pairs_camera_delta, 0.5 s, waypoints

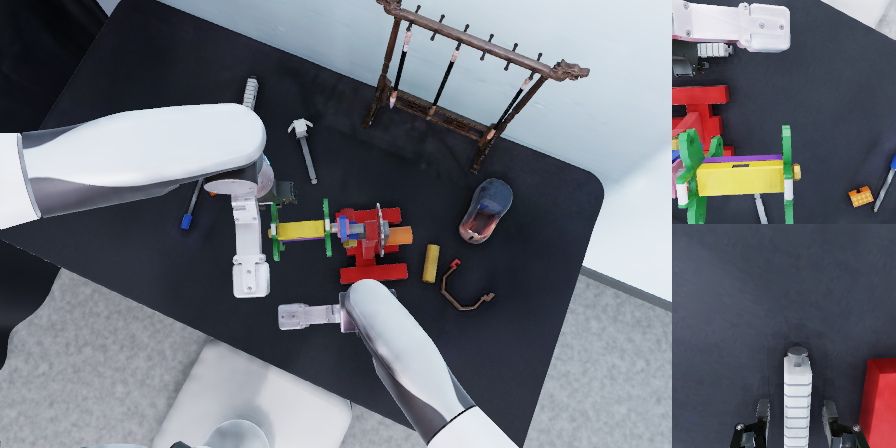R 48 175 980, 0 18 98, -6 -98 18, 43. L -105 -35 792, 4 18 98, -100 7 2, 19. Camera 1029, 0 -24 -97

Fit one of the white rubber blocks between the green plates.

R: position x=+0 y=+3 z=+16 rotation rx=+0.0 ry=+0.0 rz=-0.1 grip=+1 | L: position x=+0 y=+0 z=+0 grip=+1
